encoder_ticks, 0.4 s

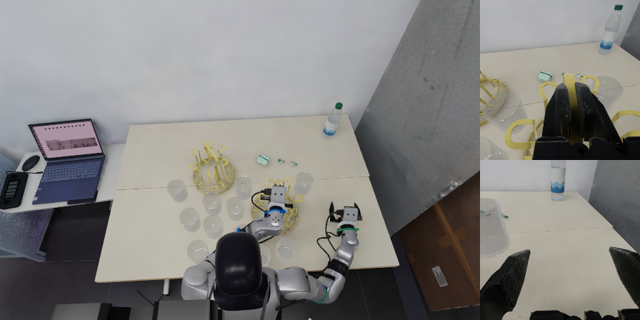R joints -2 -38 -35 14 27 12 27, 307 -425 90, 96 -18 -21, -17 -98 7, 82. L joints -65 -25 -32 8 -42 48 72, 340 -151 219, 95 -21 -25, -21 -98 0, 6. Camera -129 -6 1128, 55 -1 -83, -6 -100 -3
2025,1615,1654,2209,2353,2183,2351,82,1306,1759,1678,2139,1573,2597,2864,6

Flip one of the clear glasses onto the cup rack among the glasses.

2025,1615,1654,2209,2353,2183,2351,82,1311,1757,1675,2140,1569,2599,2863,0
